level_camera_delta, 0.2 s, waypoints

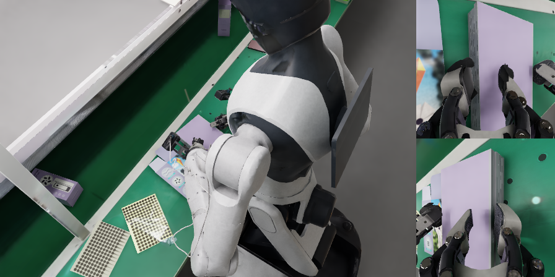R 27 1094 802, -77 62 11, 56 58 59, 31. L -64 1097 702, -16 63 76, 56 -58 60, 32. Camera 1148, 0 83 56, 100 0 0

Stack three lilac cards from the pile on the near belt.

R503501502501500499499 L497501498500500500499
